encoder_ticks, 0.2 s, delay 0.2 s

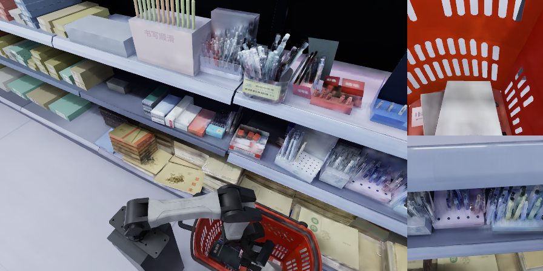R joints 0 72 72 -40 1 0, 341 -313 811, 76 -3 -65, -2 -100 2, 73. L joints -50 181 81 49 31 34, 217 -60 234, -5 -74 -67, -100 8 -2, 60. Camera -102 -9 1287, 57 37 -73, 53 -85 -1
2043,2867,2862,1594,2060,2043,73,1477,4106,2969,2607,2398,2432,60

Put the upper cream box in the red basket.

2043,2867,2862,1594,2060,2043,73,1472,4127,2977,2601,2389,2424,50
